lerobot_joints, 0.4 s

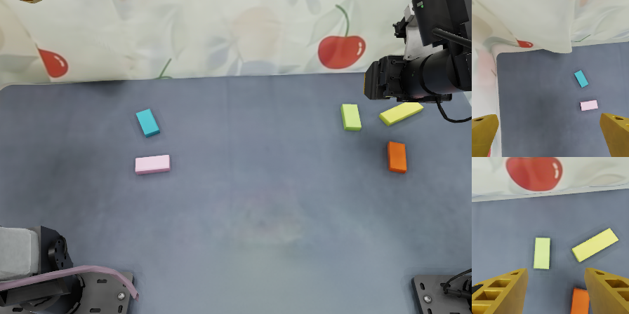R joints 24 75 46 -23 15 19, 327 -209 132, 65 2 -76, 0 -100 -2, 52. L joints 12 76 99 -84 6 10, 273 353 322, 49 1 -87, 1 -100 -1, 94. Camera -101 58 537, 56 0 -83, 1 -100 1
{"right_j1.pos": 23.9, "right_j2.pos": 74.7, "right_j3.pos": 46.2, "right_j4.pos": -23.4, "right_j5.pos": 14.6, "right_j6.pos": 19.0, "right_grip.pos": 55, "left_j1.pos": 12.5, "left_j2.pos": 76.2, "left_j3.pos": 98.5, "left_j4.pos": -83.6, "left_j5.pos": 5.7, "left_j6.pos": 10.4, "left_grip.pos": 100}

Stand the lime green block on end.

{"right_j1.pos": 28.8, "right_j2.pos": 81.3, "right_j3.pos": 41.5, "right_j4.pos": -11.8, "right_j5.pos": 20.5, "right_j6.pos": 23.6, "right_grip.pos": 55, "left_j1.pos": 12.5, "left_j2.pos": 76.2, "left_j3.pos": 98.5, "left_j4.pos": -83.6, "left_j5.pos": 5.7, "left_j6.pos": 10.4, "left_grip.pos": 100}
